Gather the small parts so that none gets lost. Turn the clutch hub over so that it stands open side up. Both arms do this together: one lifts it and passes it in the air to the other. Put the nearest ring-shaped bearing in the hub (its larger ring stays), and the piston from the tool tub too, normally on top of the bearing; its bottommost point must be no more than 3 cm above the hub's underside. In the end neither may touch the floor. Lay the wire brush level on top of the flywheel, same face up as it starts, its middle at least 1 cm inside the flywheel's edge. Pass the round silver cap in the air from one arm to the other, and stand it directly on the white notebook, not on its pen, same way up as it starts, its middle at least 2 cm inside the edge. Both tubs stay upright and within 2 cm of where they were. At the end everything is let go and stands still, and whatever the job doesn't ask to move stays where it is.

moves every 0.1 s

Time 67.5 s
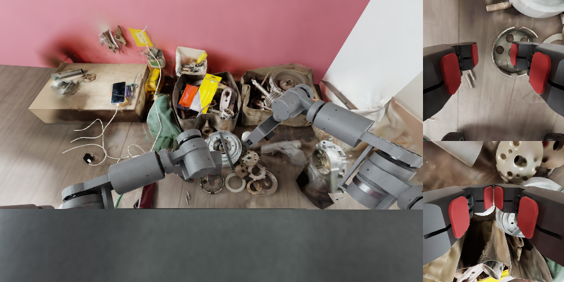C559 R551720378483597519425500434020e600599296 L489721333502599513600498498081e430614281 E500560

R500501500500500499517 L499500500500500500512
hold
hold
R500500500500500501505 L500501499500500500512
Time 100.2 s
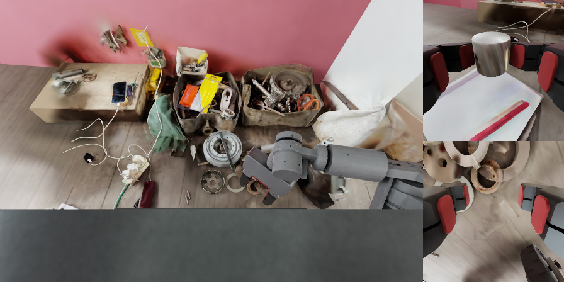C559 R551723317500600500574500433106e613607288 L343711291470535589595499532040e413615191 E500560

L498518502e485510509
L499510500
L500501501
hold
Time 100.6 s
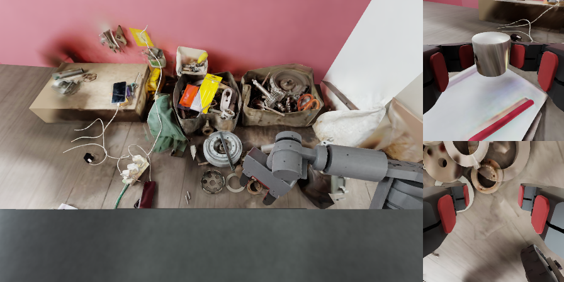C559 R551724317500600500574500433106e613607288 L342715291469534589594498533040e409618194 E500560

hold
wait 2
R500506501 L499508500500500501490
R500511503499501500500 L498515501501500502490
R500512503 L498517503502500503490
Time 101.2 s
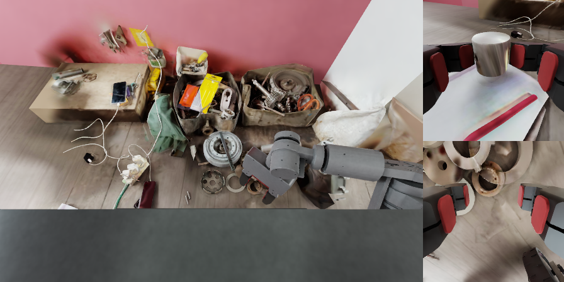C559 R551726319501600500573500432106e612607288 L343720291468533589594500533040e404621199 E500560

R499510501 L498518502502500502490
R499509500 L497514503
R500509500 L497509504502500502490
R501507501 L498505503e486513513
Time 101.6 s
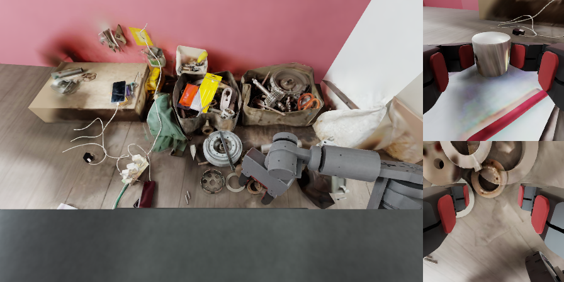C559 R551722320500600500575500434106e613601290 L343717287466530589593502535039e394619206 E500560

R503507503 L499508501e487507511
R503504503 L500504501501500499534e490501504
R503503504 L500503500501500500537e494500498
R501502504500501500484 L500503498500500500540
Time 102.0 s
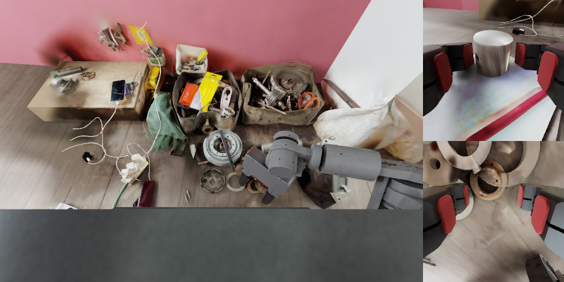C559 R552722320500600500575500434093e613601291 L343717287465529589593503535067e391620208 E500560

R499503503500501500484 L500503498500500500540e499497499
R497503503500500500477 L501501498500500499540e499495500
R496503504500500500468 L501501499500500499518e500495500
R497502503500500500460 L502494491500500499515
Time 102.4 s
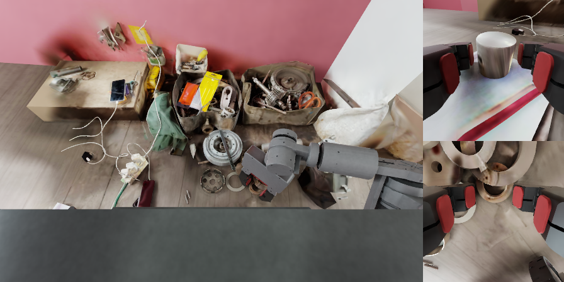C560 R550728318500600500574500432059e610605286 L342721286467529590594502533103e388624205 E500560

R498502502500500500460 L506486485500500500509
R499503501500500500460 L506476484e503477494
R500501500500500500461 L506467485
R500501499500500500464 L505465490
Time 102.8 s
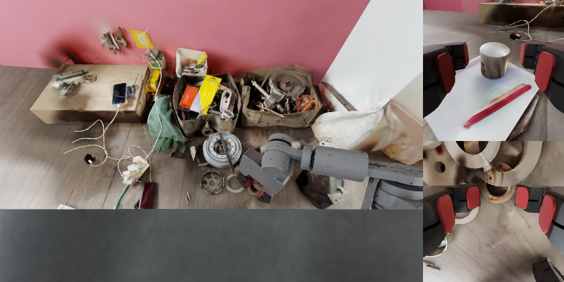C559 R549734324500600500574500433045e608606290 L344716282466528590594502534106e394622203 E500560

R500501499500500500464 L504465493
R500501500500500500465 L503471491e559474463
L503481491e533481480
L502493494
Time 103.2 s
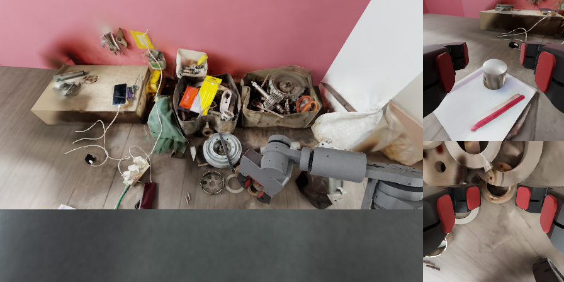C559 R549735324500600500574500433043e607607290 L345707280466529590594502535106e413615191 E500560

L500498498
hold
hold
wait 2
R497498495 L511498507498505500500
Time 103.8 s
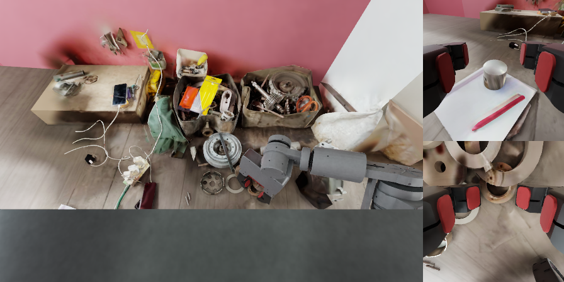C559 R549735324500600500574500433043e607607290 L345706280466529590594502535106e413614191 E500560

R494497491 L521495514497510500500
R493498489 L534493520494517501500
R492499488 L544491528493522501500
R491499487 L547491529492523502500
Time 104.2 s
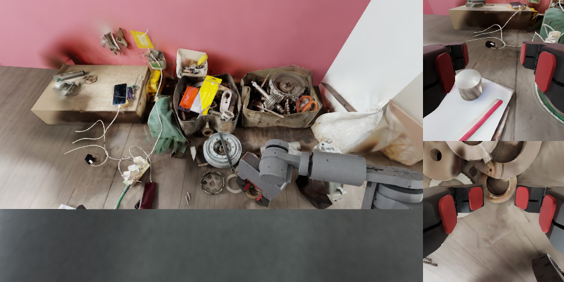C559 R547735319500600500574500433019e607608288 L361703291491536593600505508106e412608183 E500560

R490499487500500500473 L550491530492524502500
R489499487 L550490530492525502500
R490499487 L550490530491525502500
R500500500 L500500500500500500500
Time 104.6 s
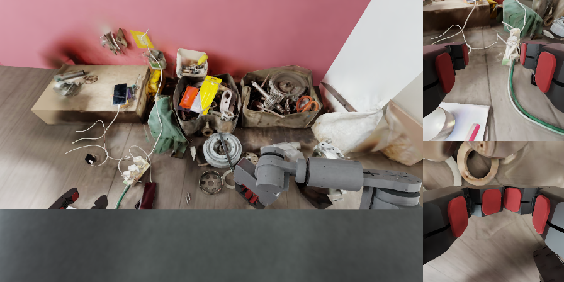C559 R542735313500600500574500433001e605609287 L379698303518545588597506477106e401603176 E500560

R500500500 L500500500500500500500
R499500497 L512497508498505500500
L507496505499504501500
L500502498
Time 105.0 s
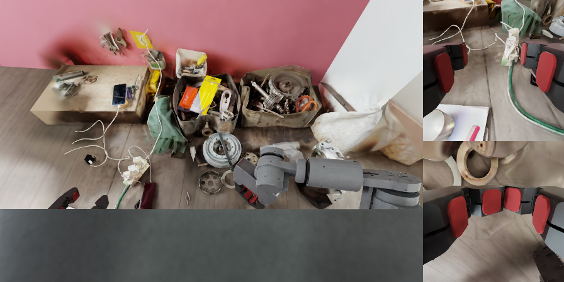C559 R542735314500600500575500434001e605609287 L380698304520546587597506475106e400603176 E500560

hold
hold
hold
R500491500500500500517 L512497507498505500500
R500483500500500500517 L523495514497511500500
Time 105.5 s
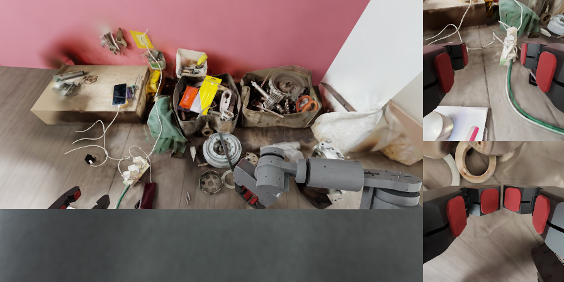C559 R542733313500600500575500434013e605609288 L383698305524548585595505470106e395603177 E500560

R500481505500498500540 L538493524494520502500
R503483508500497500525 L548491530492525502500
R503488512500495500540 L548489534492525503500e432507533
R505492516500493500534 L548487539493524503500e435513551
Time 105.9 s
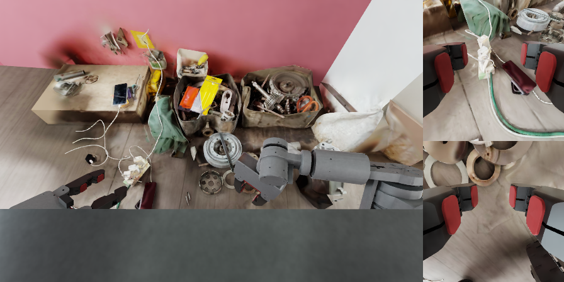C559 R543727316500600500578500437070e606606290 L401694317547556569582502443106e373603183 E500560

R504493515500494500537 L542483546495519503500
R503494512500495500523 L535482549496515503500
R502497507500497500507 L537480551497512502500
L539480548498508502500
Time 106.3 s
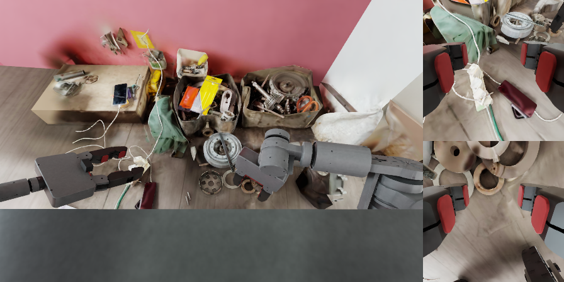C559 R545725321501600500582500443106e606604293 L421686339560561551565499424106e353610214 E500560

L538477548500505502500e498516561
L541476546500504502500
L540475546500503501500
L539474546500503501500
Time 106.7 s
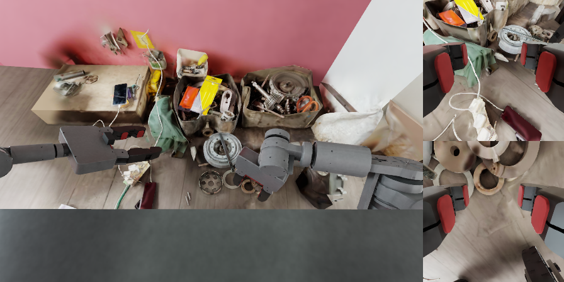C559 R545725321501600500582500443106e607604293 L439676358562563546560499420106e354615239 E500560

L530478540
L525481536501502501500
L517487526
L512490517
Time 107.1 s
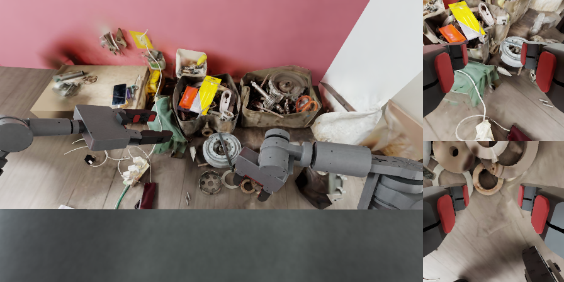C559 R545725321501600500582500443106e607604293 L448670370563563545558500419106e358615256 E500560

L506495508
L502499502
hold
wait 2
R499503501500502500500
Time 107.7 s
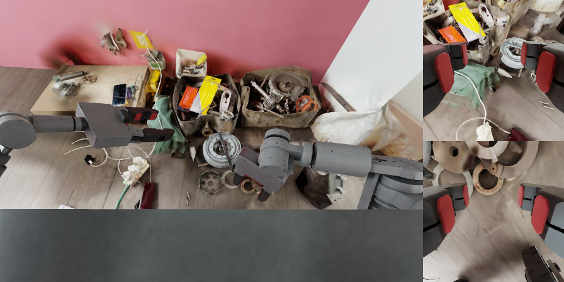C559 R545725321501600500582499443106e606604293 L449669372563563545558500419106e359615258 E500560

R498506503501504500500
R500508503501505500500
R500509501500505500500
R502509500
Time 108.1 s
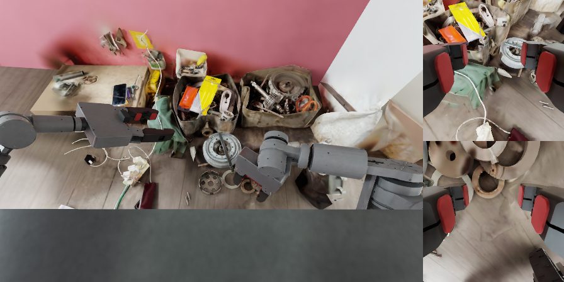C559 R545728322500600500578500437106e606605292 L449669372563563545558500419106e359615258 E500560

R502508500
R501505500
R501504500
R500505501
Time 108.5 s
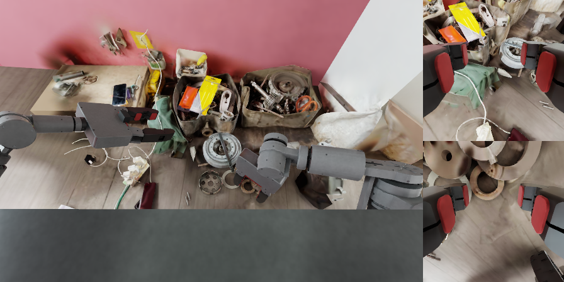C559 R545730322500600500577500437106e605606291 L449669372563563545558500419106e359615258 E500560

R500504501
R501503501
R502503502
R501502501
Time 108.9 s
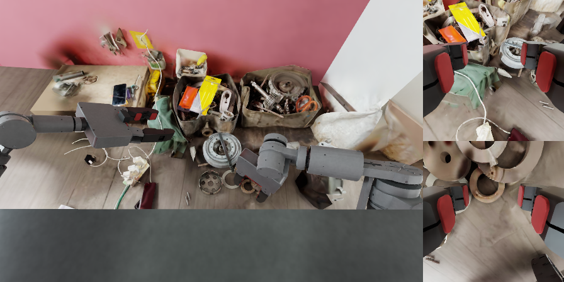C559 R546732323500600501577500437106e605606291 L449669372563563545558500419106e359615258 E500560

R501502501
R502502502
R502501502
R501500502500499500492
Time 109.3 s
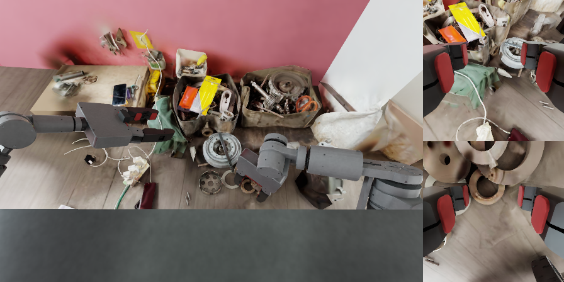C559 R546733324500600500578500437099e605606291 L449669372563563545558500419106e359615258 E500560

R501500503500500500492
R500501503500500500464
R498502502500500500462
R495502502
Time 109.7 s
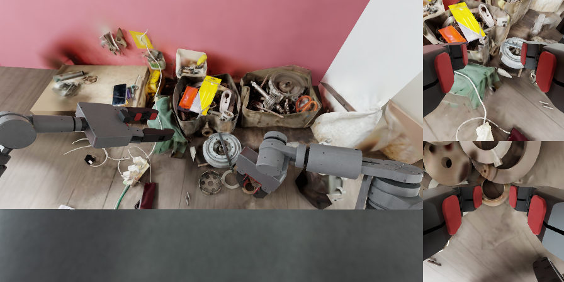C559 R546733326500600501577500437056e604605291 L449669372563563545558500419106e359615258 E500560

R495500503500500500460
R496501500500499500460
R500502500500500500484
R499502500500500500482
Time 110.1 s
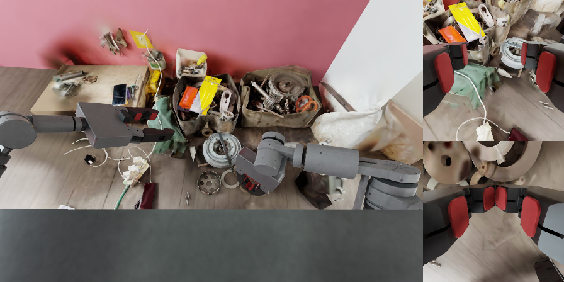C559 R545733326500600501578500437003e603605291 L449669372563563545558500419106e359615258 E500560

R500502500
hold
hold
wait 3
R498497498499499501499
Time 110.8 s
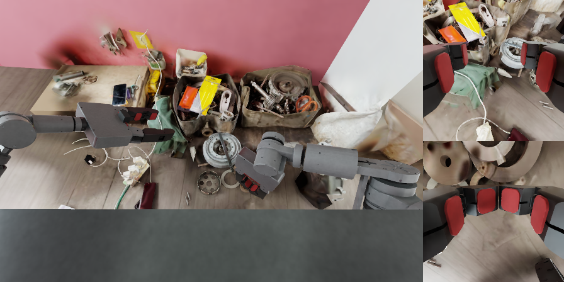C559 R545734326500600500578500437001e603605291 L449669372563563545558500419106e359615258 E500560

R497495497
R495496499497496506499
R494498501495493510499
R494499502494491511499
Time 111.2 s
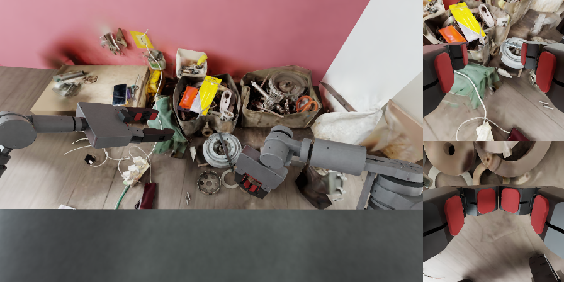C559 R543733324491599494583504444001e607604292 L449669372563563545558500419106e359615258 E500560

R493499503494491512499
R492499501494492512499
R493499502495492510499
R493498501496494508499
